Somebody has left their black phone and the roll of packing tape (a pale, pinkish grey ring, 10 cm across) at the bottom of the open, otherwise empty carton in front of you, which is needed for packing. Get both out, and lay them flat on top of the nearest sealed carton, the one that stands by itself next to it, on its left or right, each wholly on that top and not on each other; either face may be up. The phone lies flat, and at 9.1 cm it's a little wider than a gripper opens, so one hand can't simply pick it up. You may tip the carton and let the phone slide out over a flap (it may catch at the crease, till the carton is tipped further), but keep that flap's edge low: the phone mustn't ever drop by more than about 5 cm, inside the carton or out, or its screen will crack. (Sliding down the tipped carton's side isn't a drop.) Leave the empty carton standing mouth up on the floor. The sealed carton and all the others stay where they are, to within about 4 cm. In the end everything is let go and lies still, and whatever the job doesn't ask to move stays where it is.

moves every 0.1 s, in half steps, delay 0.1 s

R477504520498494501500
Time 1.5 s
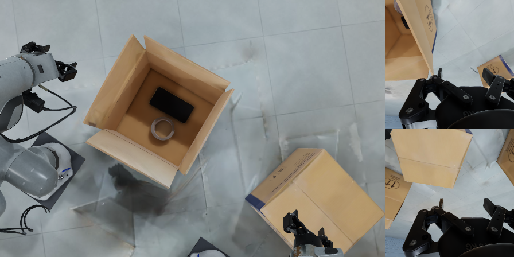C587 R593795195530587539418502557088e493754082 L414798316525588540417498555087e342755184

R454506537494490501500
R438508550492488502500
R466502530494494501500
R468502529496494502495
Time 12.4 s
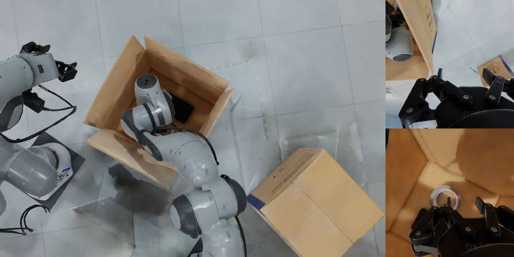C587 R471910266499591459400501504058e519781207 L414798316525588540417498555087e342755184

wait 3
R497530499
R497560499
R496576500
R496550505
R497528506
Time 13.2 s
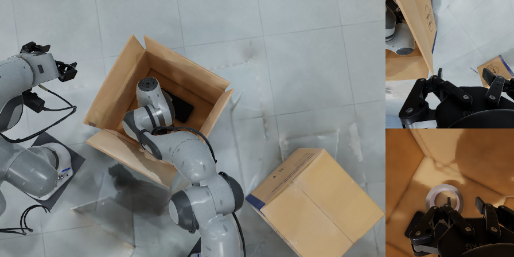C587 R471921266498591459400500504058e518787209 L414798316525588540417498555087e342755184

R499526503
R500538500
R499530503
R498516505
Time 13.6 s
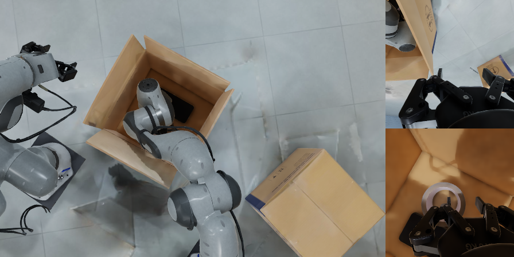C587 R471927266499591459400500504058e517792210 L414798316525588540417498555087e342755184

R499512503
R498518501
R498520501
R499518503
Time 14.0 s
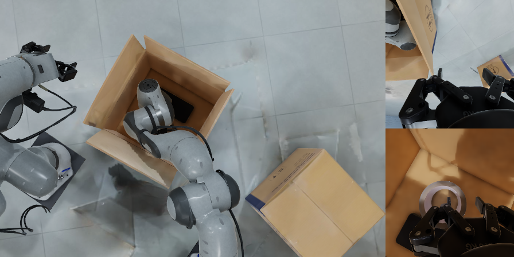C587 R471930266499591459400500504058e516794210 L414798316525588540417498555087e342755184

R499516503
R499512503
R499508503500502500460
R499504503500502500460
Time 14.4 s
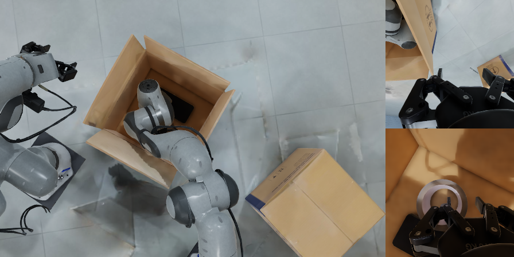C587 R471932266499591459400500504057e516796210 L414798316525588540417498555087e342755184

R499502503498500501460
R498502501498500501460
R498502501498500501464
R497502499500500500473
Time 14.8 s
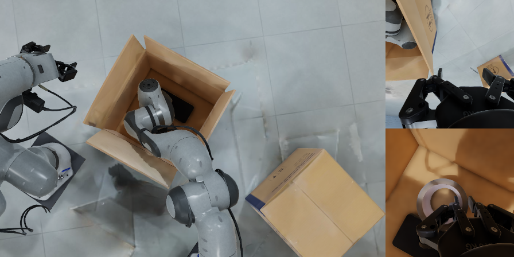C587 R471933266498591459400500505022e516797210 L414798316525588540417498555087e342755184

R498500501500500500482
R498500501500500500484
R498500501500500500484
R498500501500500500484
hold
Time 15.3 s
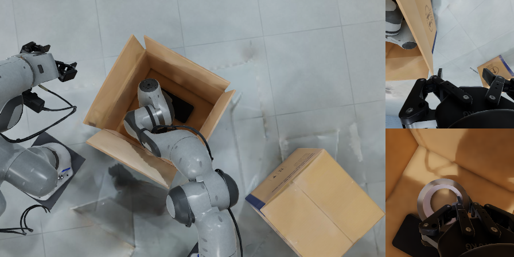C587 R471933266498591459400500505016e516797210 L414798316525588540417498555087e342755184

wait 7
R500470500
R501440502
R504416500
R509440495
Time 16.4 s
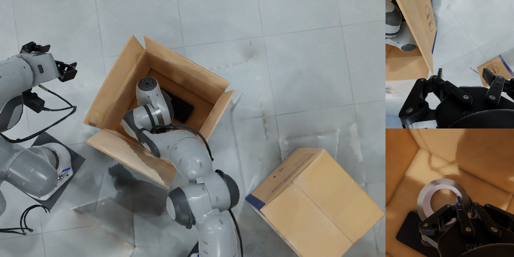C587 R470926267498591459400500505016e516793210 L414798316525588540417498555087e342755184

R511454503
R514450513
R517426523
R514442513
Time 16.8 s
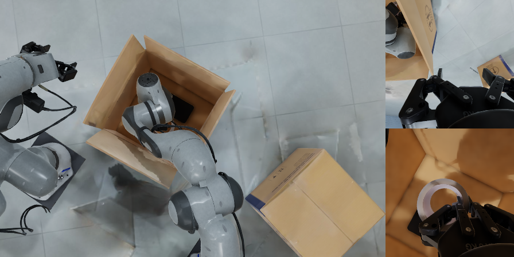C587 R472914270498591460400500505016e518786208 L414798316525588540417498555087e342755184

R513454511
R513452516
R519428526
R516442516
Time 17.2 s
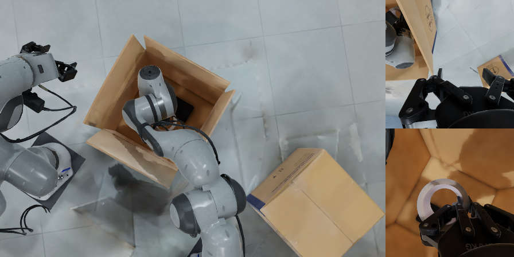C587 R474903274498591460400500505016e519781207 L414798316525588540417498555087e342755184

R514454513
R513452516
R519428526
R516442516
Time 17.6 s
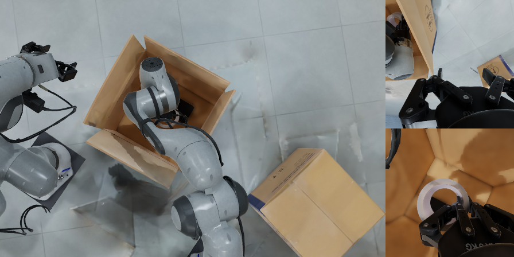C587 R476892278498591460400500505016e520778206 L414798316525588540417498555087e342755184

R513452511
R511450512
R517426518500502500490
R513442511
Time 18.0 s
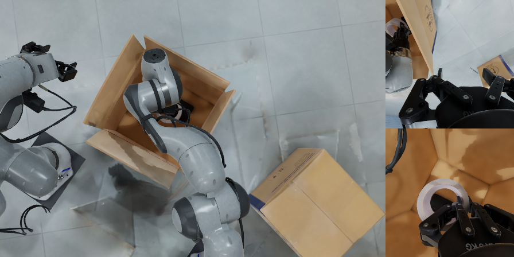C587 R479881282498591460400500505016e520776205 L414798316525588540417498555087e342755184

R512452505
R512448505498502501490
R516424509498504501490
R514442504
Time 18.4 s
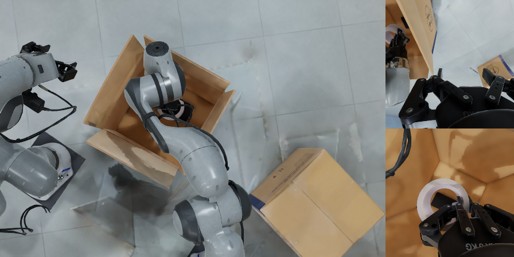C587 R481870285497591460400500507016e521773204 L414798316525588540417498555087e342755184

R511452499500504500490
R509450495500504500490
R514422497500506500490
R513440495
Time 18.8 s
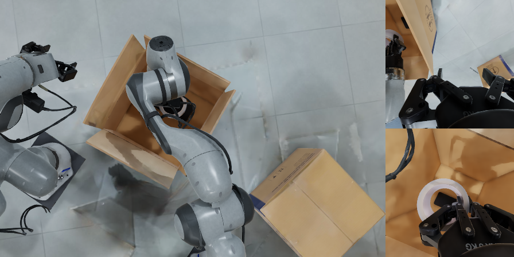C587 R483858285496592460401500510016e522769202 L414798316525588540417498555087e342755184

R509452495497504499490
R510450492497506499490
R511424492500508500490
R511438492
